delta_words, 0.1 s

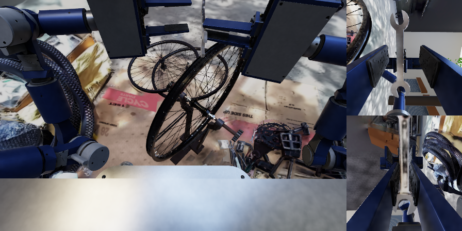R 73 185 321, -95 1 32, 1 100 -1, 14. L 21 176 357, 99 0 12, 0 -100 0, 45. Base. Camera 918, 0 84 54, 100 0 0

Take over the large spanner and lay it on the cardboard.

R tipaway 0 close 14 L right 3 down 1 near 1 tipaway 0 B500500500
